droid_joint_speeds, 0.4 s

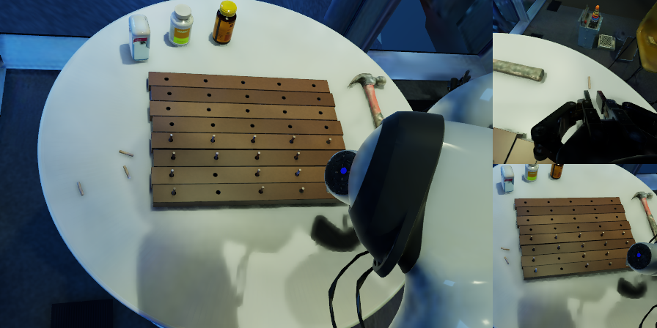R joints -8 31 -21 -127 -106 155 -30, 485 -343 48, 19 -70 -69, -96 -29 2, 18. Camera 105 192 850, 48 -22 -85, -6 -98 21

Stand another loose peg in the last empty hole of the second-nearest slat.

[-0.06, 0.07, 0.01, 0.07, -0.04, 0.09, 0.03, 0.80]
